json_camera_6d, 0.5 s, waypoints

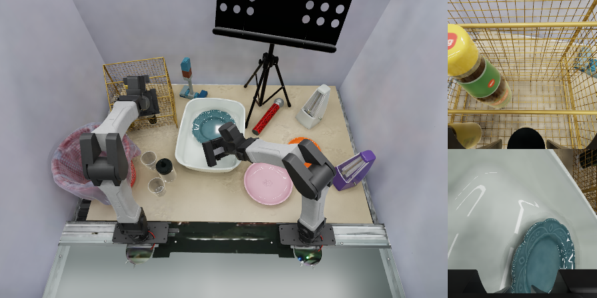R -10 -26 1045, -55 -4 83, -24 -95 -20, 26. L -321 -154 1046, -13 -21 97, 98 -16 10, 59. Camera 954, 0 -49 -87
{"right": {"position": [-0.010, -0.026, 1.045], "rotation": [-0.797, 0.312, -0.517, -0.240, -0.949, -0.203], "gripper": 0.026}, "left": {"position": [-0.321, -0.154, 1.046], "rotation": [-0.136, -0.965, -0.224, 0.982, -0.162, 0.101], "gripper": 0.059}}

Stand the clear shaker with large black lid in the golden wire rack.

{"right": {"position": [-0.006, -0.028, 0.972], "rotation": [-0.836, 0.273, -0.476, -0.220, -0.961, -0.165], "gripper": 0.026}, "left": {"position": [-0.310, -0.148, 0.965], "rotation": [-0.134, -0.952, -0.274, 0.983, -0.163, 0.085], "gripper": 0.059}}
